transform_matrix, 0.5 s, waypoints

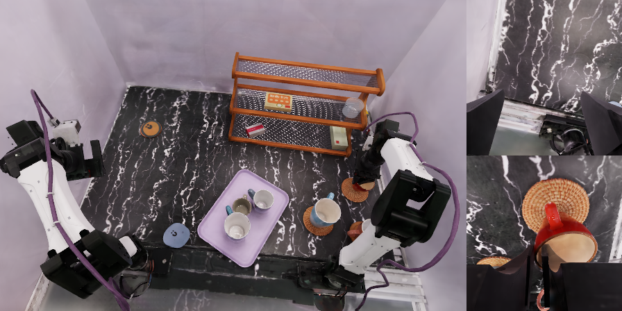R 322 -409 80, 16 -6 -98, -22 -97 2, 6. L 199 454 222, 49 13 -86, 27 -96 1, 89. Camera -93 7 893, 50 3 -86, 9 -100 1
right matrix: 0.961 -0.224 0.163 0.322 -0.217 -0.974 -0.061 -0.409 0.172 0.024 -0.985 0.080; gripper: 0.006
left matrix: 0.828 0.267 0.494 0.199 0.233 -0.964 0.131 0.454 0.511 0.007 -0.860 0.222; gripper: 0.089

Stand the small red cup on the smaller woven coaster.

right matrix: 0.969 -0.215 0.121 0.316 -0.213 -0.977 -0.026 -0.404 0.124 -0.001 -0.992 0.055; gripper: 0.000
left matrix: 0.828 0.266 0.495 0.199 0.232 -0.964 0.130 0.454 0.511 0.007 -0.859 0.222; gripper: 0.090
